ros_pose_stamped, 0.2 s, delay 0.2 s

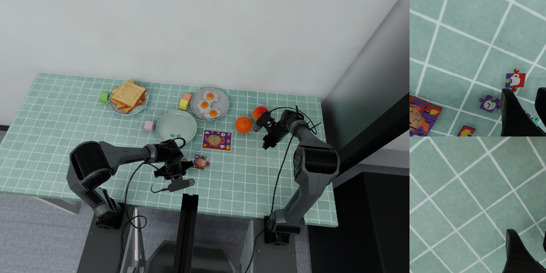R 343 -279 38, 9 12 -99, 81 -59 0, 29. L 157 89 33, 0 1 -100, -38 92 1, 24. Camera -153 -37 979, 46 3 -89, 9 -100 2
right_pose: {position: {x: 0.3426, y: -0.2793, z: 0.0380}, orientation: {x: -0.889, y: -0.451, z: -0.066, w: 0.032}}
right_gripper: {position: 0.0291}
left_pose: {position: {x: 0.1572, y: 0.0889, z: 0.0325}, orientation: {x: 0.195, y: -0.981, z: -0.003, w: 0.001}}
left_gripper: {position: 0.0241}

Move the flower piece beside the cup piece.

right_pose: {position: {x: 0.3426, y: -0.2793, z: 0.0379}, orientation: {x: -0.889, y: -0.451, z: -0.066, w: 0.031}}
right_gripper: {position: 0.0300}
left_pose: {position: {x: 0.1580, y: 0.0881, z: 0.0387}, orientation: {x: 0.194, y: -0.981, z: -0.001, w: 0.000}}
left_gripper: {position: 0.0244}
